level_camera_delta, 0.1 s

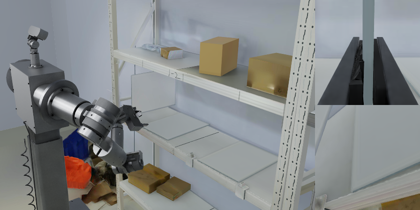R -95 846 2063, 55 34 76, 47 63 -62, 93. L -167 861 2286, 79 -19 58, 59 0 -81, 4. Base. Camera 961, 0 34 94, 100 0 0

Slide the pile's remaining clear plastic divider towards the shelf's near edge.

R502512498506500504501 L497501507500500500496 B500500500
